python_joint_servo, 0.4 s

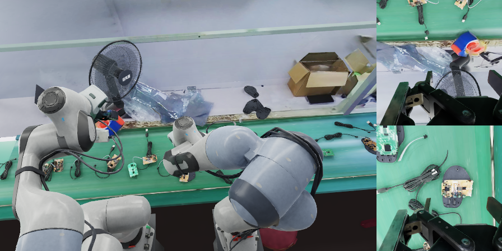R joints 19 -17 20 -166 13 149 -53, 272 -27 107, -1 0 -100, -98 17 1, 88. L joints 4 -62 6 -158 2 125 9, 352 288 404, 47 1 -88, 1 100 1, 88. Camera -194 -30 1113, 56 -2 -82, -7 -100 -3
right.servo_j([0.335, -0.302, 0.346, -2.900, 0.226, 2.604, -0.917])
right.gripper.move(0.088)
left.servo_j([0.068, -1.080, 0.110, -2.761, 0.032, 2.190, 0.150])
left.gripper.move(0.088)

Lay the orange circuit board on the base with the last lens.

right.servo_j([0.322, -0.369, 0.316, -2.917, 0.218, 2.559, -0.942])
